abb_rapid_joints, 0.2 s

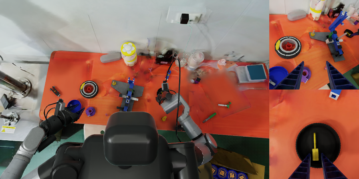R joints -14 -37 23 -109 -24 74 -60, 381 -239 21, 45 4 -89, 9 -100 0, 24. L joints 51 65 20 -130 -55 -25 -34, 276 278 207, 66 -56 -50, -48 -83 29, 49. Camera 41 -34 1244, 31 0 -95, -1 -100 0
T_ROB_R: MoveAbsJ [-14.0,-37.2,22.8,-109.2,-23.6,73.9,-60.1], vmax, fine, tool0;
T_ROB_R: g_MoveTo 24.4;
T_ROB_L: MoveAbsJ [50.6,65.3,20.4,-130.3,-55.2,-25.4,-34.1], vmax, fine, tool0;
T_ROB_L: g_MoveTo 49.4;

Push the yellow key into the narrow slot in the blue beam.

T_ROB_R: g_MoveTo 20.2;
T_ROB_L: g_MoveTo 50.4;
